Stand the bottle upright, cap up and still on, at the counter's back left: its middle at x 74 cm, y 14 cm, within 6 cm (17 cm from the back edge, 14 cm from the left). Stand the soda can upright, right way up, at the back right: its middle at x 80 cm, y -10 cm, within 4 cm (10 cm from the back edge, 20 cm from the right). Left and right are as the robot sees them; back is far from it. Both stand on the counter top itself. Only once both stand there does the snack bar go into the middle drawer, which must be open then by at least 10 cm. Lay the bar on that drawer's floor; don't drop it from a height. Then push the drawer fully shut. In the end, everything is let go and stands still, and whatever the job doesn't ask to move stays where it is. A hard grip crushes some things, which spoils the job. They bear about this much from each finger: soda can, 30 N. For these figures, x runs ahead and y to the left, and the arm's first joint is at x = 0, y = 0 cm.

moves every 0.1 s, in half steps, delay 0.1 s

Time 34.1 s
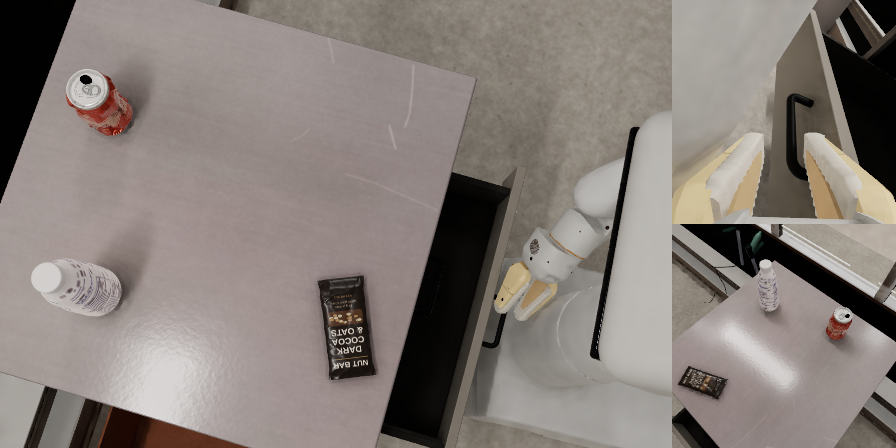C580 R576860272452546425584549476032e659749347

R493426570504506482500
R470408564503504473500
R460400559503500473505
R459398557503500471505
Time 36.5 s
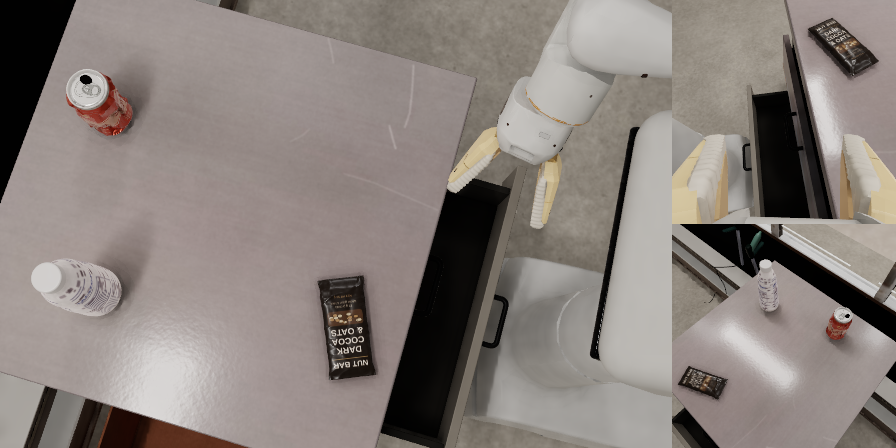C580 R544741296472574438591500458095e644687284

hold
hold
hold
hold
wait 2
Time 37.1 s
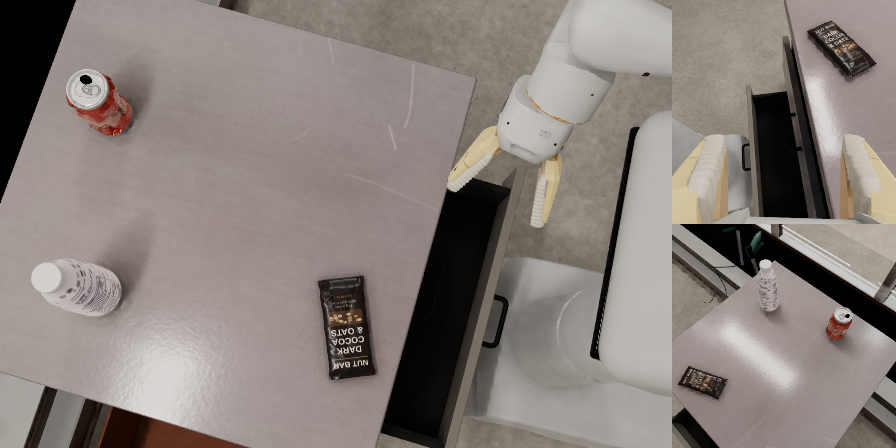C580 R544740297472574439591500458095e643687287

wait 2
R490504497501496497500e493502517
R464516489501484496500e474508564
R429530472501468496500e443520625
R395542450499456496500e402536667
R372546427496452499500e363552681
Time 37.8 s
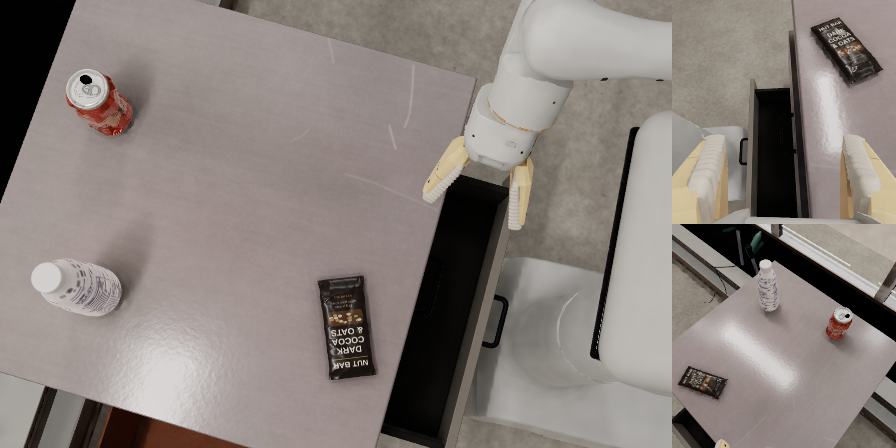C580 R535744294483577438596498471095e635690299

R361546401494450500500e325566671
R366540380490454501500e306574641
R385536373488462502500e311576601
R413528387490470501500e342566563
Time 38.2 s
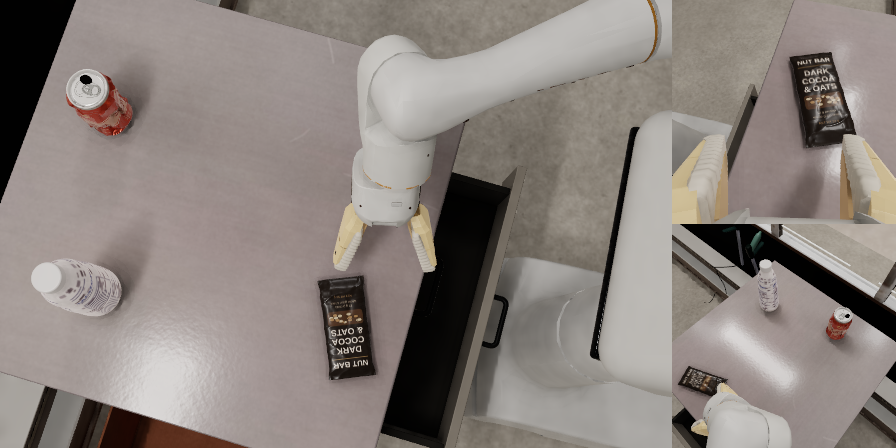C580 R505753273503575434600499504095e603702329

R447518423492480501500e395544533
R480508462496490499500e453520512
R496502489
hold
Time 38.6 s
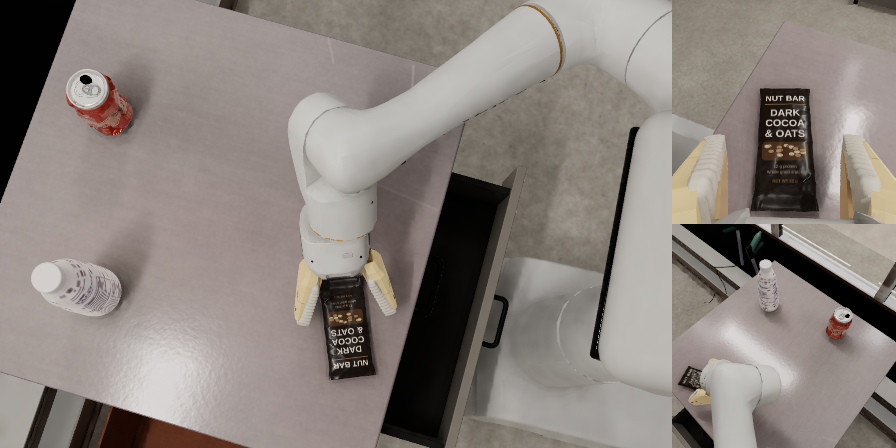C580 R499755263508573433599500512095e586709336

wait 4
R501516496498500501495
R501532491498500501495
R502542493500502500491
R502538495502502499493
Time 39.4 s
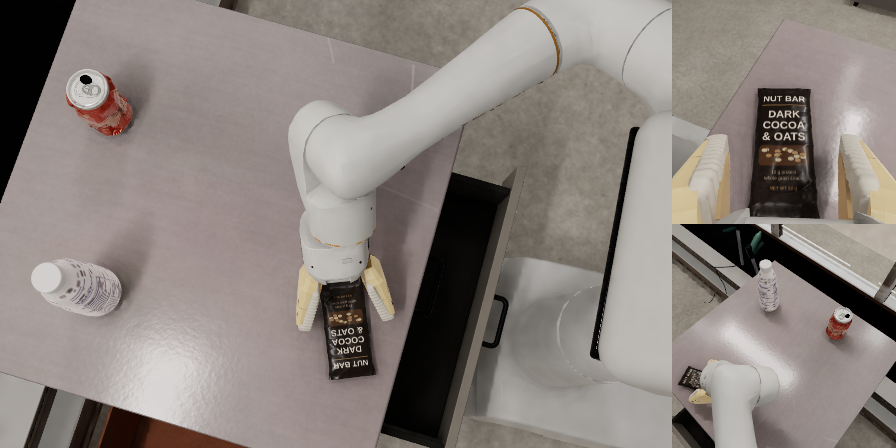C580 R498759261508573432599501512089e586710336

R503532497502500499493
R502526495
R501516497500500500486
R500506500500500500486
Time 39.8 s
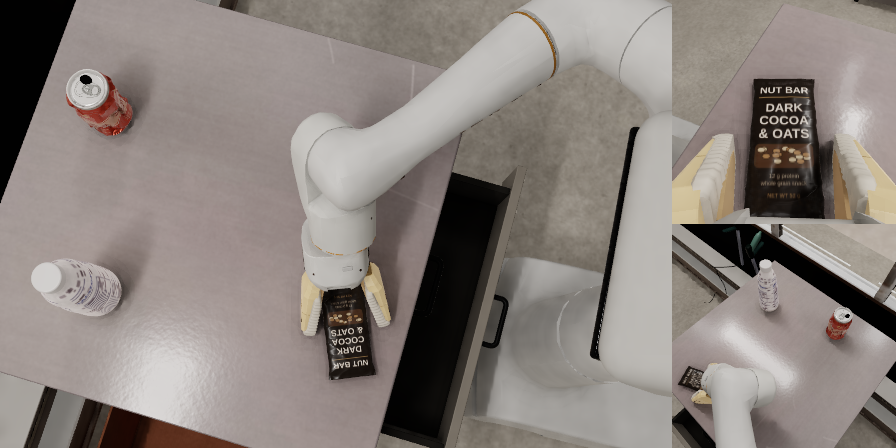C580 R499765260508573432599500512078e585711337

R500502500500500500486
R501504502500500500486
R501504502500500500486
R500504500500500500486
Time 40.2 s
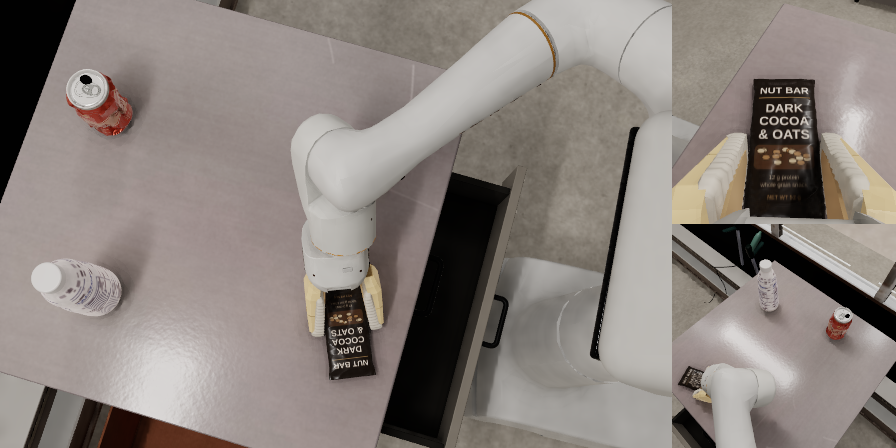C580 R499765260508573432599500512057e585711337

R500504500500500500486
R501506502500500500493
R501494502500500500493
R501482502499500498493
